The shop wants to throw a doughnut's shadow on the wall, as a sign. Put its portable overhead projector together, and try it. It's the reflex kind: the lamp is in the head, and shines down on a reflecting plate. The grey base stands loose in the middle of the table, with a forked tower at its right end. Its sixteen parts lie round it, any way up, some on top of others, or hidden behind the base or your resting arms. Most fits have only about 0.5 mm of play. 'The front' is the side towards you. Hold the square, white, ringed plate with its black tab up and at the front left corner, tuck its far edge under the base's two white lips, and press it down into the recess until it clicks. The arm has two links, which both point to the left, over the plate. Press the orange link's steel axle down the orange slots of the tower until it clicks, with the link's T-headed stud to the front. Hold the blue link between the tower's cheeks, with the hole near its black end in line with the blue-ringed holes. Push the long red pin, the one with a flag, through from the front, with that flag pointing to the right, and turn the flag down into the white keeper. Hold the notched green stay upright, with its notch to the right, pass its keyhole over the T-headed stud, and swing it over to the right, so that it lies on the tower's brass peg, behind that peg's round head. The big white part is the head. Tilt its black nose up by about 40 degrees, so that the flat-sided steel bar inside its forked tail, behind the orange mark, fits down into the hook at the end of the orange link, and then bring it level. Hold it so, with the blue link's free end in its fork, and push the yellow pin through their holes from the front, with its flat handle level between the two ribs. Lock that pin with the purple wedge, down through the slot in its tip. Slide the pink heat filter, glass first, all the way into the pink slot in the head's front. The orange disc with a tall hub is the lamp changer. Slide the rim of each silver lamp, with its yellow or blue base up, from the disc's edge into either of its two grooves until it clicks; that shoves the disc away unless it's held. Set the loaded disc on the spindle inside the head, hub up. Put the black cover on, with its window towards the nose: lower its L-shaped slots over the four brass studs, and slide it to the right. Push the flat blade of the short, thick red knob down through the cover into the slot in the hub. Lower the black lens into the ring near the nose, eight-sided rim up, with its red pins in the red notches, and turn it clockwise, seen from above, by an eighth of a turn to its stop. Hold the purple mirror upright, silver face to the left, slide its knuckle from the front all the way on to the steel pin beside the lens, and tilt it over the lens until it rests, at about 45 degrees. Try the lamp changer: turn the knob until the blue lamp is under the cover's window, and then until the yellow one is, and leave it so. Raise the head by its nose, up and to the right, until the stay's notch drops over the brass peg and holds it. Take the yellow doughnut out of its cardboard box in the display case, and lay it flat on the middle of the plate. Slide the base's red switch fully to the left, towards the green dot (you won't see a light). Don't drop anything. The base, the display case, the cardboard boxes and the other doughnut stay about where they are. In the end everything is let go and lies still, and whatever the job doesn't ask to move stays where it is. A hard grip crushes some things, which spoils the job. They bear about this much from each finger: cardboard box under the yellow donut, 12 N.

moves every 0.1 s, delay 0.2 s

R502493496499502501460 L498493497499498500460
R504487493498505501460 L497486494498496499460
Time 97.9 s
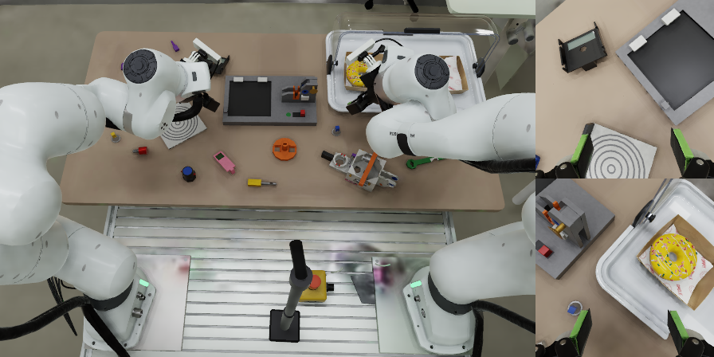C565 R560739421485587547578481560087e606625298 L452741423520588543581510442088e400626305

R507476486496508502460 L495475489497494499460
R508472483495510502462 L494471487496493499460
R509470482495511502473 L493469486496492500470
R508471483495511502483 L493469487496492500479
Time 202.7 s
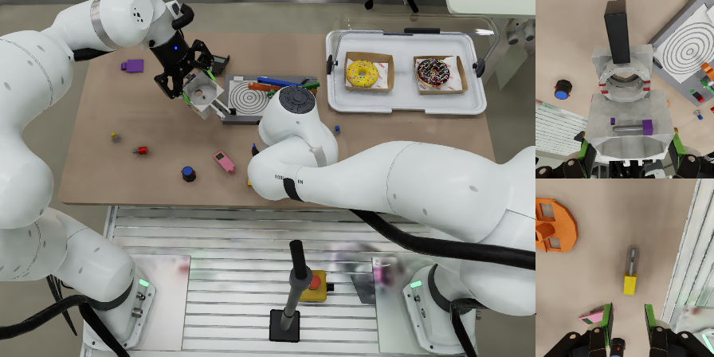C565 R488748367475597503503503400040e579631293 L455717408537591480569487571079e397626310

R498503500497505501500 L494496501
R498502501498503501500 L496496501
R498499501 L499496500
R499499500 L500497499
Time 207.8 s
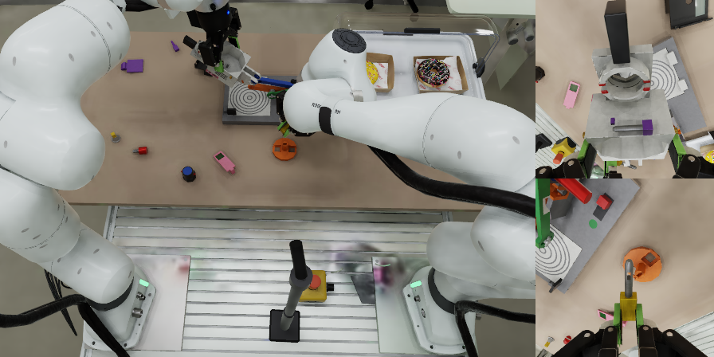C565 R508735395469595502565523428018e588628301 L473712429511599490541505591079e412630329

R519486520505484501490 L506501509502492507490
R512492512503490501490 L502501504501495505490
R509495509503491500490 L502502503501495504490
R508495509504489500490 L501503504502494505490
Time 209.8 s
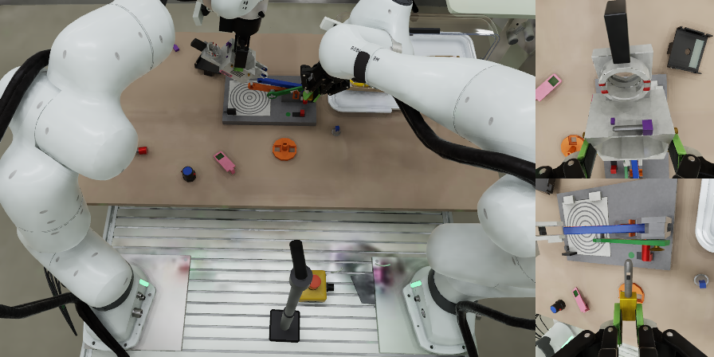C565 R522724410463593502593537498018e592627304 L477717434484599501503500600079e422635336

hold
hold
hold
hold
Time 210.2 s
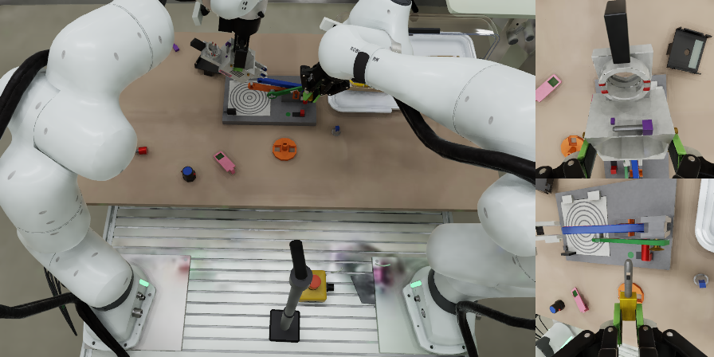C565 R522725410463593501593537497018e592627305 L477717434484599501503499600079e421635336

L500503500
L500506500
L501507500
L501507500499500501490
L501506500
L501507501
L500506501
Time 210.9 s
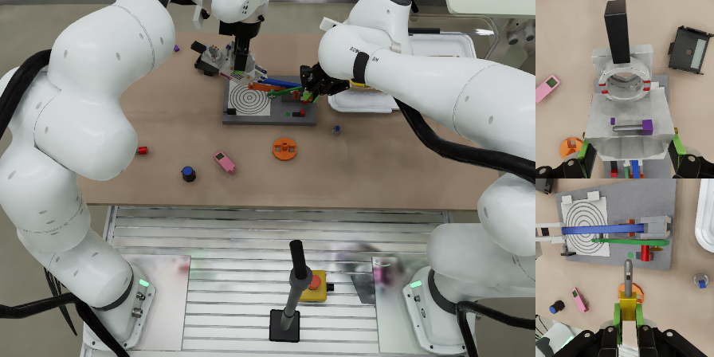C565 R522725410463593502593537497018e592627305 L477721434483598500503500600079e422635336

L500506501
L500507501
L500507501
L500507501
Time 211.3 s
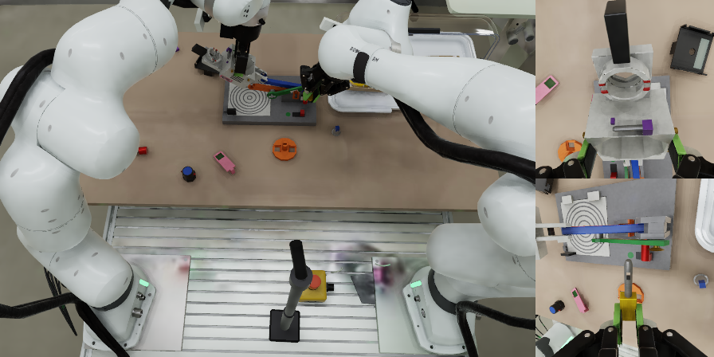C565 R522725410463593502593537497018e592627305 L477723434483598500503500600079e422635336

L500507502
L500507502
L500507501
L500507500
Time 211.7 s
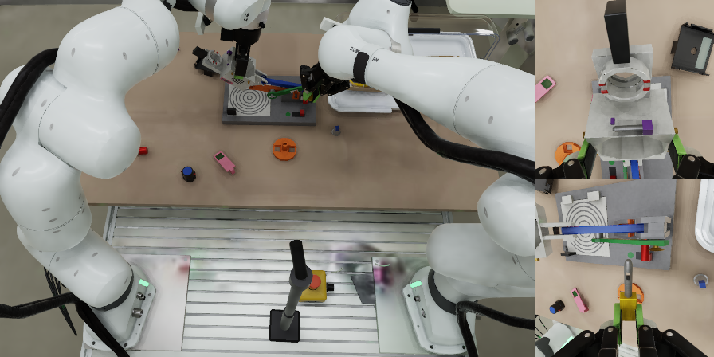C565 R522725410463593502593537497018e592627305 L477725434483598500503500600079e422636337

L500506500
L501507501
L501507501
L501507501
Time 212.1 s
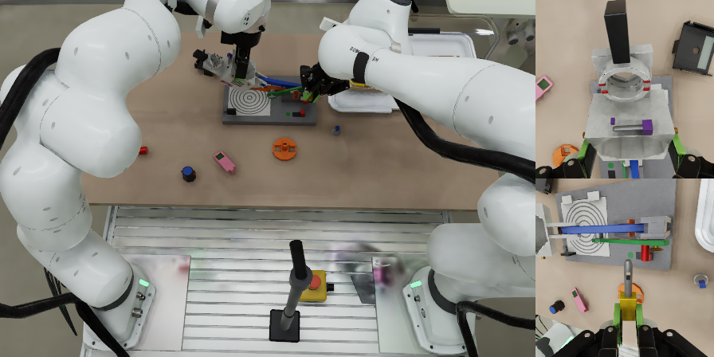C565 R522725410463593502593537497018e592627305 L477728434483598500503500600079e423636337

L500507500
L499507500
L499508500
L499505501
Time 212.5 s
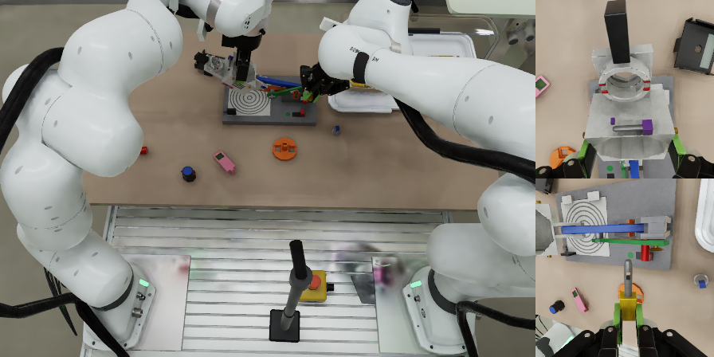C565 R522725410463593502593537497018e592627305 L477730434483599501503500600079e423636338

L500502501
hold
hold
L497501500500500494490
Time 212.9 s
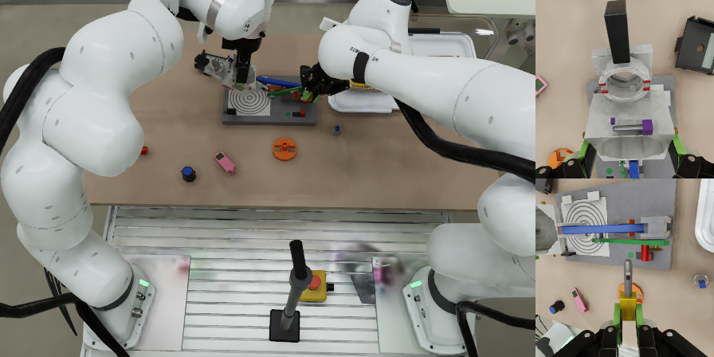C565 R522725410463593502593537497018e592627305 L477732434483599501503500600079e423636338

L495503500500500489490
L492505500500500485490
L494505499500500486490
L495505500500500486490
L495505500500501486490
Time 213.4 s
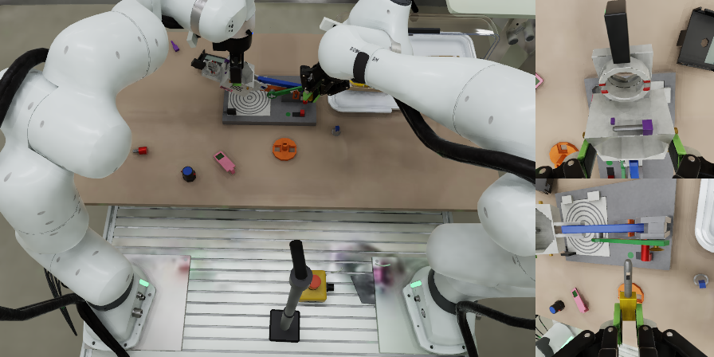C565 R522725410463593502593537497018e592627305 L476733435498600500503500600079e419634335

L495506499500501486490
L495505499500500486490
L495505499500500485490
L496505500500500485490
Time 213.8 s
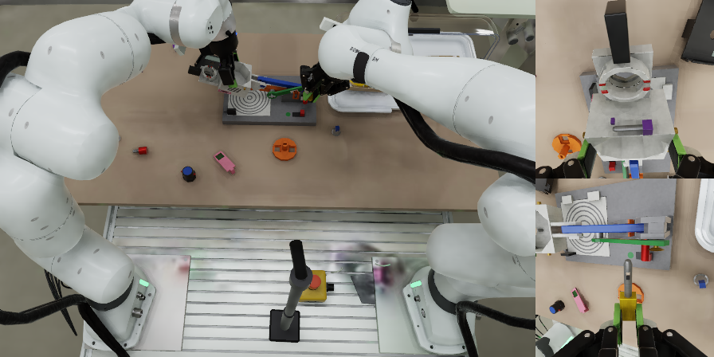C565 R522725410463593502593537497018e592627305 L474735435520598499503500600079e414632332

L496506500500500486490
L497506500500500486490
L498503500500500492490
L498503500501500492490
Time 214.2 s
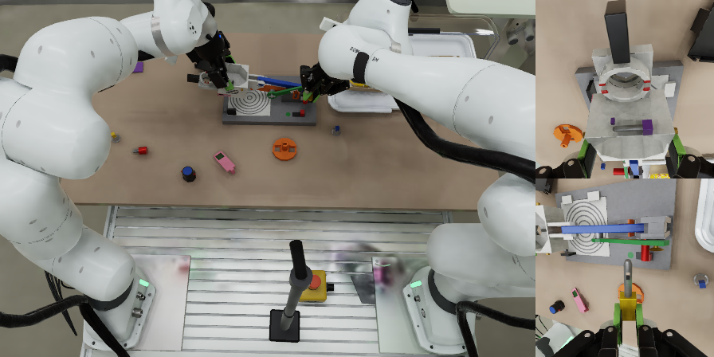C565 R522725410463593502593537497018e592627305 L472738435537593499503500600079e412631331

L498503500501500490490
L497504500500500490490
L499502500500500496490
hold
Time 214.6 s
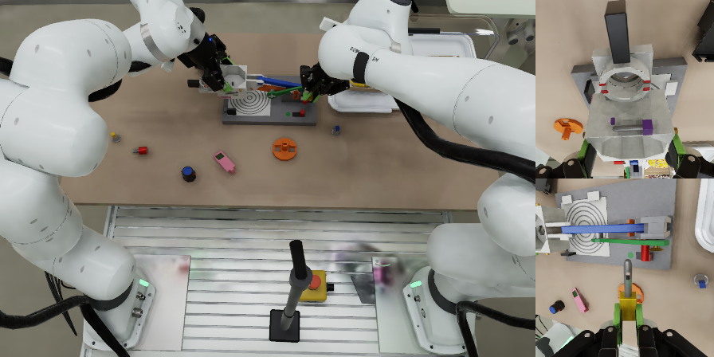C565 R522725410463593502593537497018e592627305 L471739435549587499503500600079e411631331

hold
hold
R493503498499499498490
R486505497497499495490
R474508495494499492490
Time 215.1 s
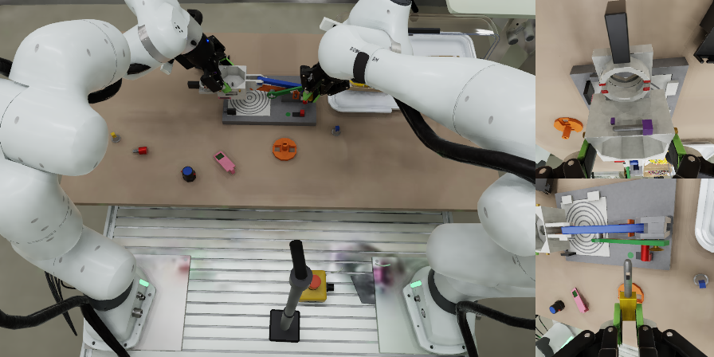C565 R522725410464593501593536498018e593627308 L471739435550586499503500600079e411631332

R470509495493498490490
R468510494493498489490
R469510495493499489490
R469509494493499489490
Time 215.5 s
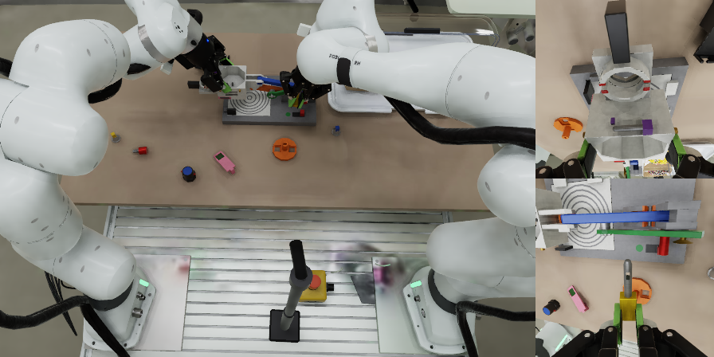C565 R511729407475596493597525497018e594629319 L471739435550586499503500600079e411631332

R469509495492498489490
R481504499495499493490
R485503501496499494490
R486503500497499494490
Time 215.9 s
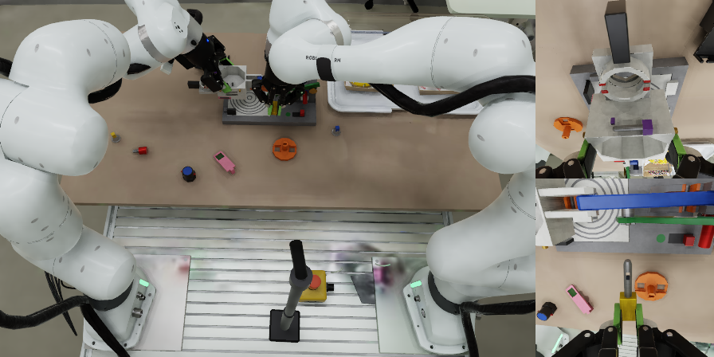C565 R499734405489598482599511497018e593636339 L471739435550586499503500600079e411631332

R479506497496499493490
R487505502497499496490
R498501508498500498490
R499499509
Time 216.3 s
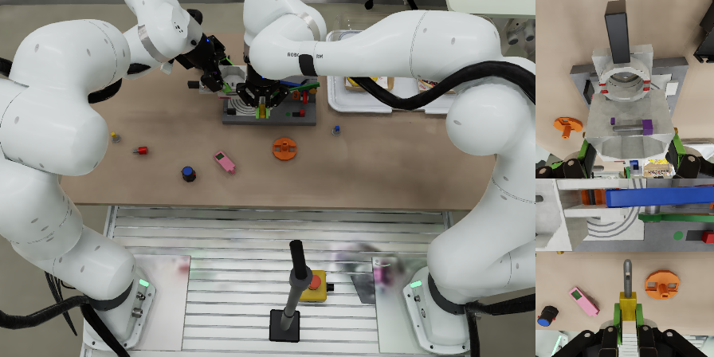C565 R491737405497597477600502498018e588644350 L471739435550586499503500600079e411631332

R497502508499499499490
R497503506
R499501507
R499500507500500499490
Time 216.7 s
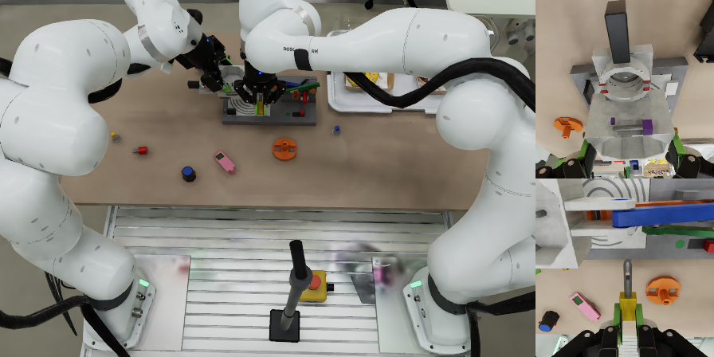C565 R491738408499597475600501499018e586648354 L471739435550586499503500600079e411631332

R498501506
R498501505
R500500503
R501498501
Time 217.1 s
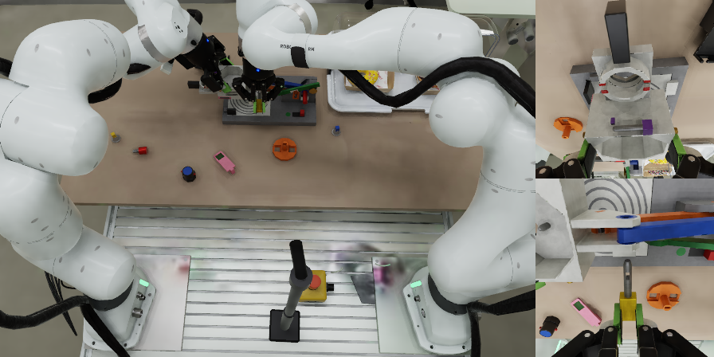C565 R490739411499597476600500499018e585650355 L471739435550586499503500600079e411631332

R500497499
R501498499
R501498500
R501498500
R501498500
hold
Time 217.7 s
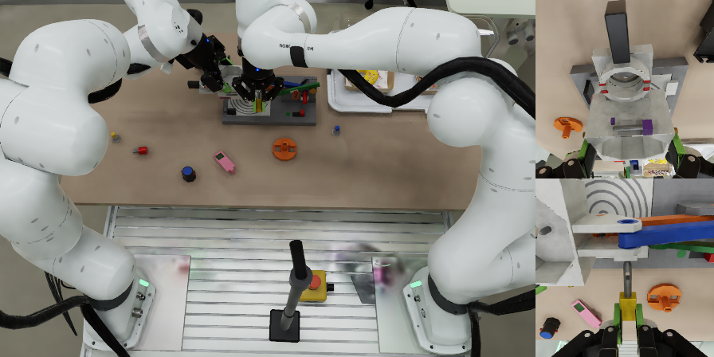C565 R490739411499597476600500499018e584651356 L471739435550586499503500600079e411631332

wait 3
R500499502498500500490
R500498504
R499498507498501500490
R499499507
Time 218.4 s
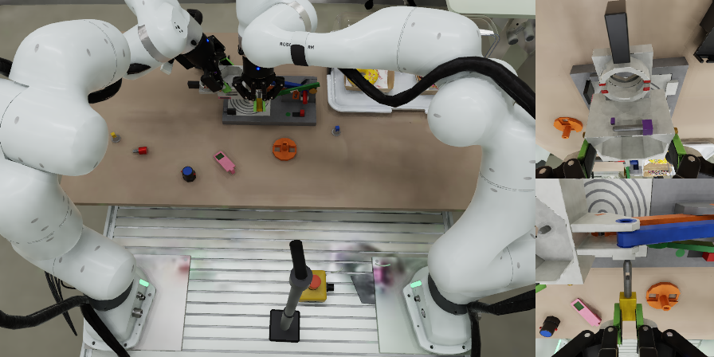C565 R490738411499597474600500499018e584651356 L471739435550586499503500600079e411631332

R499500507
R499500508
R499501509
R499501509
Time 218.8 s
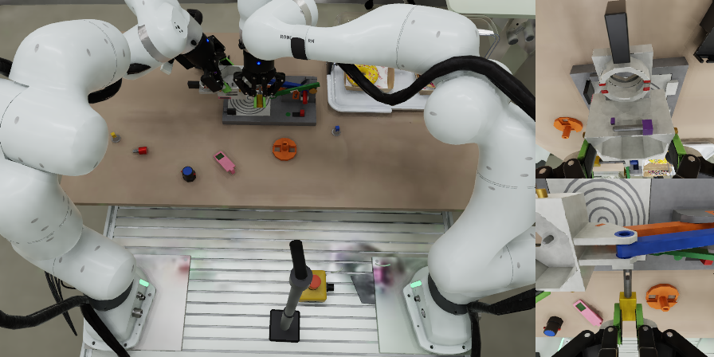C565 R490738414499596473600501498018e584653358 L471739435550586499503500600079e411631332

R500501509
R500501508
R500501509
R500501509
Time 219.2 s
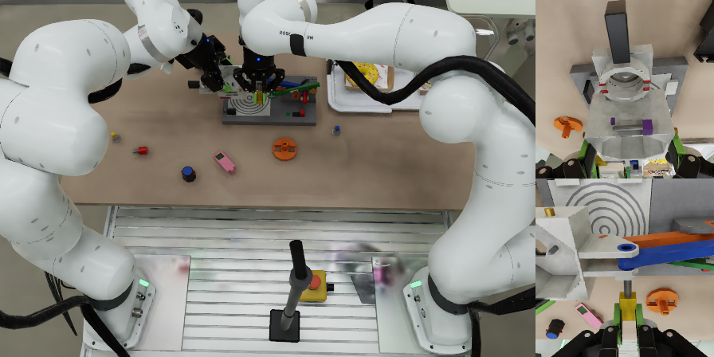C565 R490738417499596473600501498018e583655359 L472739435550586499503500600079e411631332

R500501509
R500501508
R500501508
R500501509
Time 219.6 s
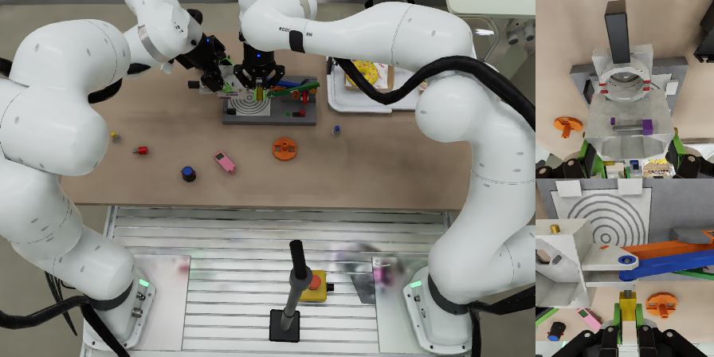C565 R490738419499596473600501498018e582657361 L472739435550586499503500600079e411631332

R500501509
R500501509
R500501508
R500501508
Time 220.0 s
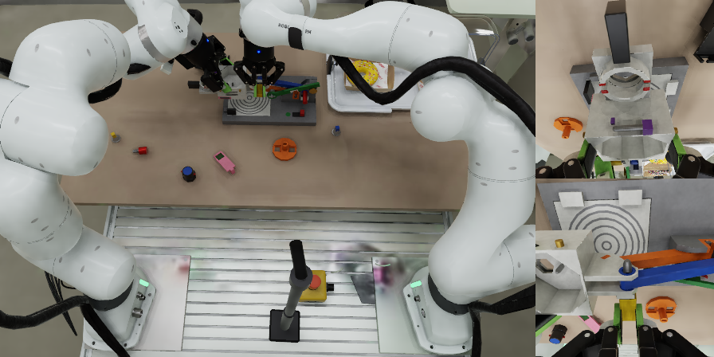C565 R490738423499596473600501498018e581660362 L471739435550586499503500600079e411631332

R500501506
R500501504
R500501503
R500501503
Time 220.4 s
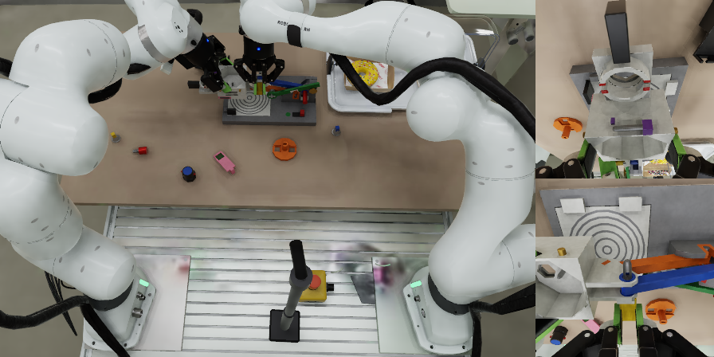C565 R490738424499596472600501498018e580661363 L471739435550586499503500600079e411631332

R500501503
R500501503
R500501503
R500501503
R500500503500500500514 L500500500500500500514
R500500503500500500510 L500499499500500500509
R500501503500500500510 L500499499500500500509
hold
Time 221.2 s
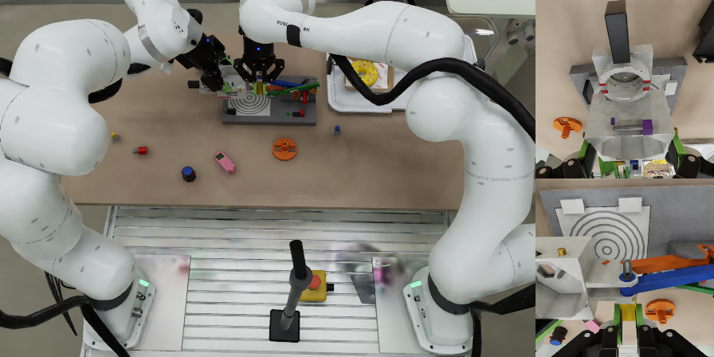C565 R491738425499596473600500498026e579662363 L471739435550586499503500600083e411631332

R499500498
hold
hold
hold
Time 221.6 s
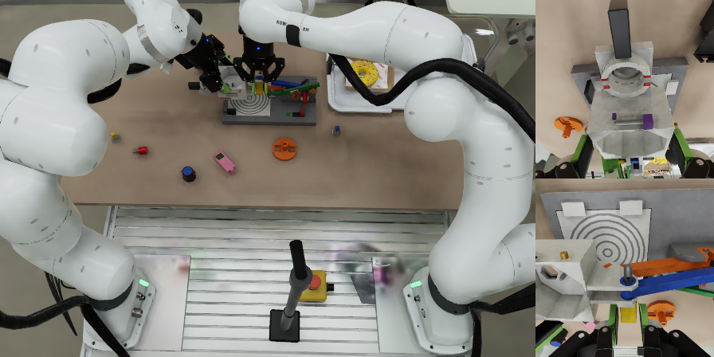C565 R490738425499596473600500498027e579662363 L471739435550586499503500600088e410631331

hold
R500493501 L496494501
R500486504 L492487501
R506477504 L486481502503505501500
R512476502500501499500 L484482503505509502500
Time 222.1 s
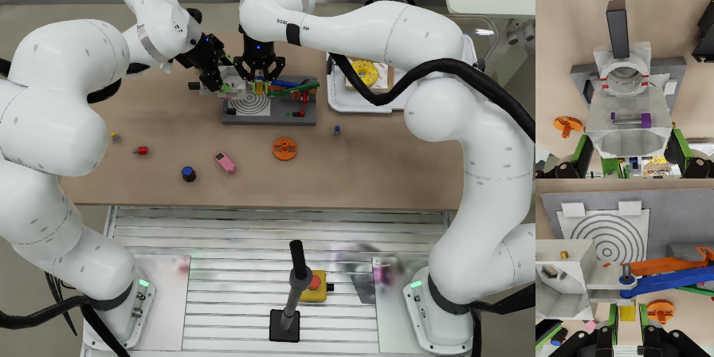C565 R491736425499596473600500498027e579662363 L471738435550586499503499600088e410631331

R520482498500502499500 L486491506508513503500
R525487494500503500500 L489497507510516503500
R527493491499503500500 L490500508510516504500
R527495491500503500500 L489500509510516504500
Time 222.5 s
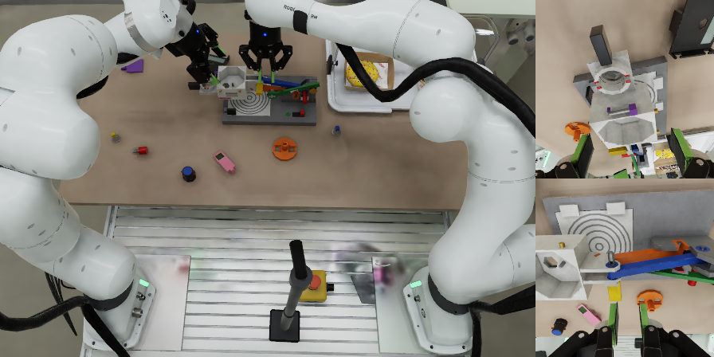C565 R496728426500596473600499496027e582658361 L465732437547588500518490598088e408630329

R525496491500503500500 L489501510510517504500
R525497491500503500500 L490502510510517503500
R526497491500503500500 L490503510509516504500
R524497491 L490502510509516504500
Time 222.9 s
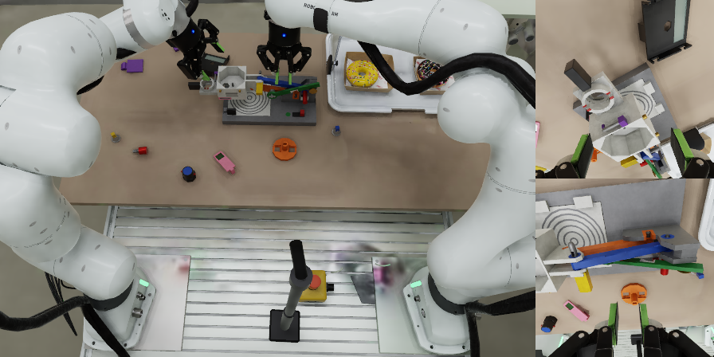C565 R509725422500596473600498490027e591647354 L460733442543590503545476586088e408630330

R523497491500502500500 L490502509509517505500
R522497491500503499500 L490502509509517504500
R521497493e505485479 L491503510508517504500
R521498492500502500500 L491503510508517504500
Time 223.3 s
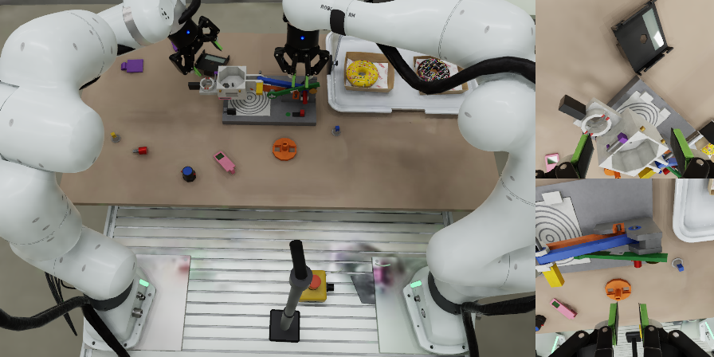C565 R519723419500596473599496486027e596640346 L457733445538592506566469568088e409631332

R521497493 L490503510508517505500
R520498493500502500500 L490502510508517505500
R519498494500503500500 L490502510508517505500
R519498493 L491503510508517505500
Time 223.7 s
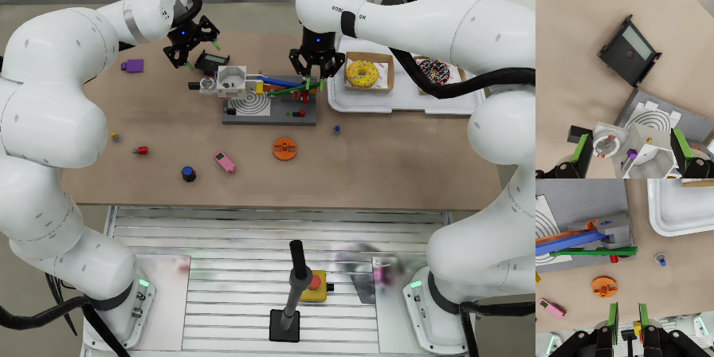C565 R528722416500596472599495483027e597635339 L453735449533594508583467545088e409631334

R519498494500502500500 L491504509507517505500
R518498494 L490503509507517506500
R516498494501502500500 L490503511507517506500
R516498494 L491503510507517506500
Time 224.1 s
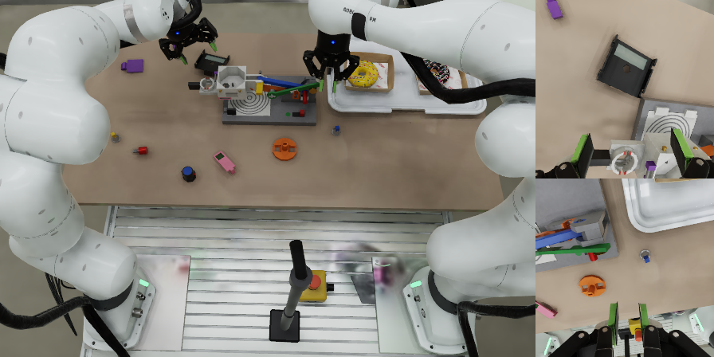C565 R535721413500596472598494481027e598632333 L450736453529595510593469522088e410632336

R516498494500502500500 L491503510506518505500
R516499495 L490503510506518505500
R516499496500501500500 L490502510506518506500
R514498495500501500500 L491503509506517506500
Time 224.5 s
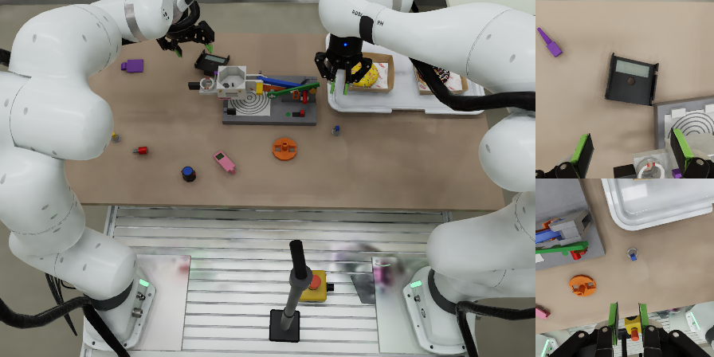C565 R542720411500596472597494477027e598629326 L446737458524596513597477490088e410633338

R507498496 L495502505503510504500
R507499497500501500500 L495502505502508503500
R508500498 L494501506503511504500
R509499497 L494501507503511503500
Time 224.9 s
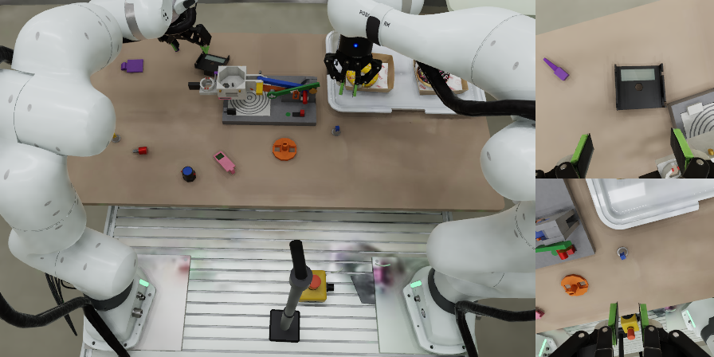C565 R546719409500596473597493476027e598628322 L443738460520597515595485472088e411634340

R504499497 L496502504502506502500
R504500498500501500500 L497501503502506502500
R506500498 L497501504502509503500
R507499498 L494502505502510504500
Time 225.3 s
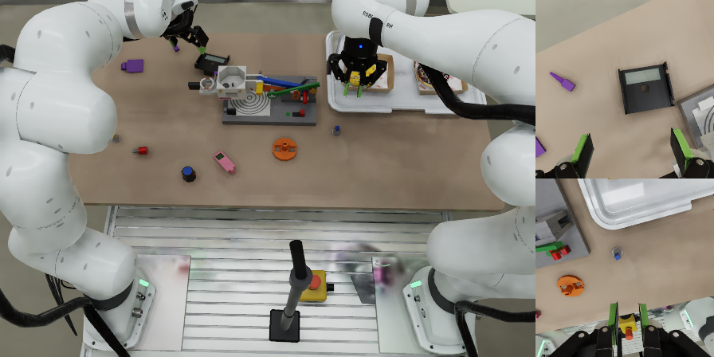C565 R549719408500596473597493475027e597628320 L442738463518597517591490460088e411635341

R506499497 L494502505502508503500
R503500498 L498500503501504501500
hold
hold
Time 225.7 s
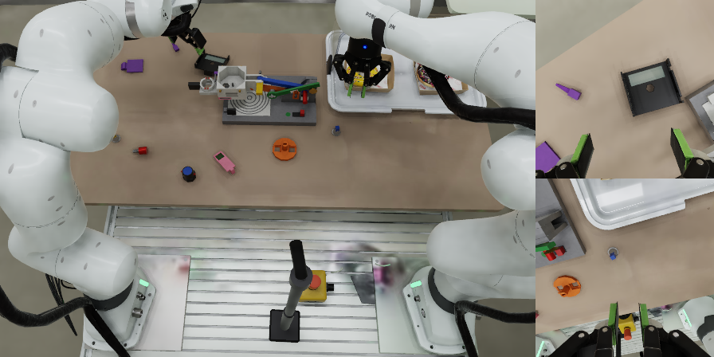C565 R551719408500596473596493475027e597628318 L440739464516597517587495450088e411635342

hold
R504499498500501501500 L496502503502508503500
R509499497 L492503508504516506500
R512498496500502500500 L490504511505518507500
R510499496 L491503510504517507500
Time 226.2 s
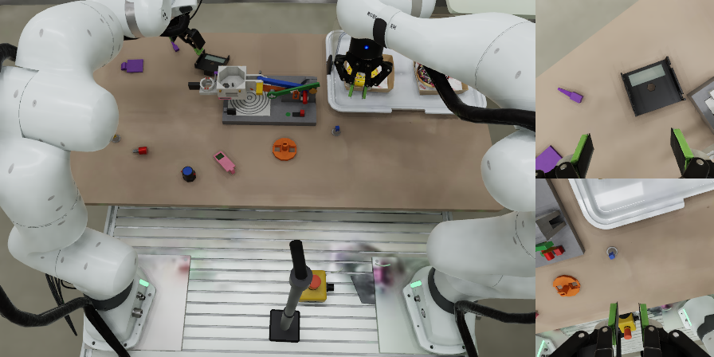C565 R553718407499596473596493474027e597627317 L438739466514597518580500440088e411635343

R509499497 L491503509504517507500
R510499497500501499500 L491503510503518508500
R509498496 L491504510503518508500
R508498496 L491503511503517508500
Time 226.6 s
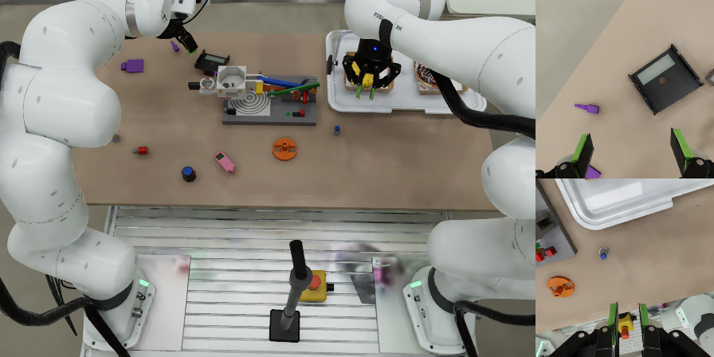C565 R557718406499596473596493472027e596627314 L435741470509597521561511421088e411637345

R508498497 L491503510503517507500
R508499497500501500500 L490504510503517508500
R507499497 L491505510503518508500
R506499497 L493505509502518508500
